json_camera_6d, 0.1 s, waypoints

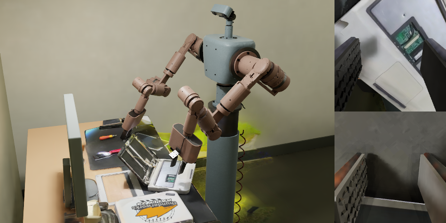R -243 141 2098, -43 76 48, 42 -30 86, 37. L 42 238 1561, -21 81 55, -62 -54 57, 43. Camera 873, 0 -94 -34
{"right": {"position": [-0.243, 0.141, 2.098], "rotation": [-0.798, -0.571, 0.193, 0.421, -0.299, 0.856], "gripper": 0.037}, "left": {"position": [0.042, 0.238, 1.561], "rotation": [-0.757, 0.219, -0.615, -0.619, -0.542, 0.568], "gripper": 0.043}}

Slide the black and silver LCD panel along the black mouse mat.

{"right": {"position": [-0.240, 0.144, 2.090], "rotation": [-0.814, -0.558, 0.160, 0.382, -0.306, 0.872], "gripper": 0.038}, "left": {"position": [0.040, 0.237, 1.563], "rotation": [-0.785, 0.196, -0.588, -0.576, -0.579, 0.577], "gripper": 0.042}}
